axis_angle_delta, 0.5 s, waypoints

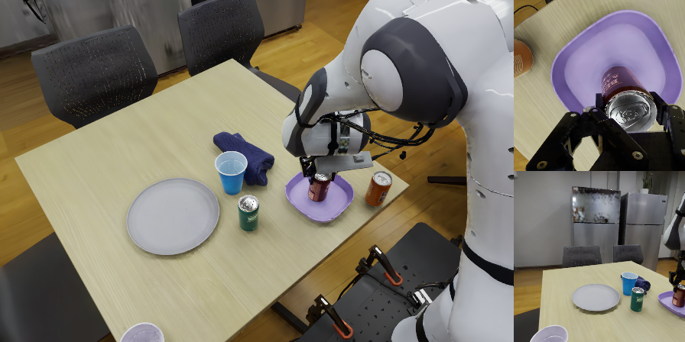R 450 -179 90, 0 0 -100, 50 87 0, 58. Camera 79 390 907, 48 -42 -77, -66 -75 0

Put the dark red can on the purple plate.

position: -0.2 0.2 0.1; gripper: 1.8
